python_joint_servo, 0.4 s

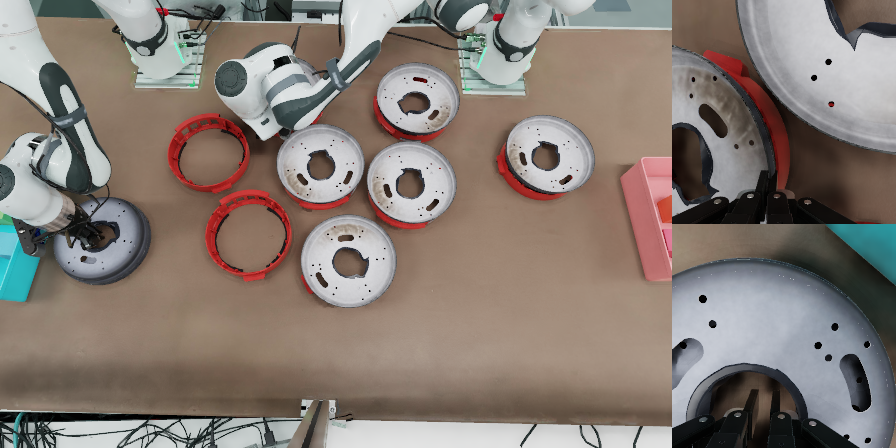R joints 8 29 -15 -120 9 147 46, 568 -608 35, -3 -3 -100, -86 -50 4, 14. L joints -60 60 -7 -56 -10 105 -143, 247 -161 76, -32 7 -94, 93 -16 -33, 4. Camera 881 24 1056, -33 0 -95, -1 100 0
right.servo_j([0.138, 0.509, -0.269, -2.098, 0.161, 2.573, 0.808])
right.gripper.move(0.014)
left.servo_j([-1.049, 1.050, -0.126, -0.979, -0.171, 1.831, -2.491])
left.gripper.move(0.004)

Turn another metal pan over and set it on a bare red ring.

right.servo_j([0.122, 0.502, -0.248, -2.101, 0.211, 2.588, 0.786])
right.gripper.move(0.018)
left.servo_j([-1.049, 1.050, -0.126, -0.979, -0.171, 1.831, -2.489])
left.gripper.move(0.000)
